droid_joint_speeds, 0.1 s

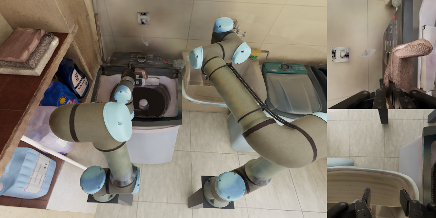R joints -66 -94 -86 -93 85 24, 529 -249 330, 0 -9 -100, 0 100 -9, 51. L joints -86 -102 -131 31 86 272, 622 201 271, 93 0 -38, -38 0 -93, 10. Camera -138 5 1059, 53 0 -85, 4 -100 2

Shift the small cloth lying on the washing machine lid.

[0.00, 0.00, 0.00, 0.00, 0.00, 0.00, 0.43, 0.00, 0.00, 0.00, 0.00, 0.00, 0.00, 1.00]
